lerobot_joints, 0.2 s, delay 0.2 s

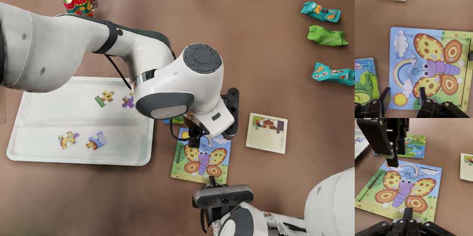R joints 72 24 9 -140 -95 129 157, 216 -86 20, 76 11 -64, 14 -99 -1, 0. L joints -33 41 -29 -101 26 134 20, 340 -37 42, -2 1 -100, -100 7 2, 47. Camera 8 -14 861, 42 3 -91, 4 -100 -1
{"right_j1.pos": 71.7, "right_j2.pos": 23.9, "right_j3.pos": 9.1, "right_j4.pos": -140.1, "right_j5.pos": -94.6, "right_j6.pos": 128.6, "right_j7.pos": 156.9, "right_grip.pos": 0, "left_j1.pos": -33.4, "left_j2.pos": 41.3, "left_j3.pos": -29.1, "left_j4.pos": -100.6, "left_j5.pos": 26.0, "left_j6.pos": 134.4, "left_j7.pos": 20.1, "left_grip.pos": 53}

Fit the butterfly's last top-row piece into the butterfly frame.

{"right_j1.pos": 72.0, "right_j2.pos": 26.6, "right_j3.pos": 9.0, "right_j4.pos": -139.3, "right_j5.pos": -94.8, "right_j6.pos": 128.1, "right_j7.pos": 158.5, "right_grip.pos": 0, "left_j1.pos": -20.2, "left_j2.pos": 18.5, "left_j3.pos": -30.6, "left_j4.pos": -132.1, "left_j5.pos": 18.0, "left_j6.pos": 147.1, "left_j7.pos": 13.7, "left_grip.pos": 71}
